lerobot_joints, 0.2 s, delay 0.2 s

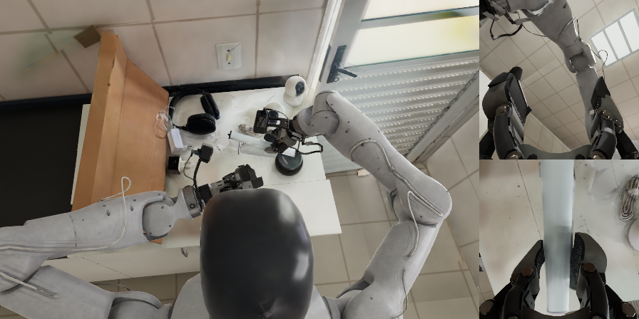R joints 21 -52 -9 -76 18 -38 62, 506 -91 166, 5 59 -81, 97 -23 -11, 32. L joints 111 45 -121 -139 -70 -35 19, 316 -34 361, 30 -95 7, -55 -12 83, 75. Camera 3 6 1107, 44 0 -90, -4 -100 -2
{"right_j1.pos": 21.0, "right_j2.pos": -51.8, "right_j3.pos": -9.3, "right_j4.pos": -75.8, "right_j5.pos": 17.6, "right_j6.pos": -38.2, "right_j7.pos": 62.2, "right_grip.pos": 27, "left_j1.pos": 111.0, "left_j2.pos": 45.4, "left_j3.pos": -121.0, "left_j4.pos": -138.5, "left_j5.pos": -70.2, "left_j6.pos": -34.6, "left_j7.pos": 19.4, "left_grip.pos": 62}

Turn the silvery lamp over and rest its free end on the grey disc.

{"right_j1.pos": 19.1, "right_j2.pos": -56.7, "right_j3.pos": -10.0, "right_j4.pos": -75.7, "right_j5.pos": 4.8, "right_j6.pos": -34.7, "right_j7.pos": 58.9, "right_grip.pos": 0, "left_j1.pos": 111.0, "left_j2.pos": 45.4, "left_j3.pos": -121.0, "left_j4.pos": -138.5, "left_j5.pos": -70.2, "left_j6.pos": -34.6, "left_j7.pos": 19.4, "left_grip.pos": 62}
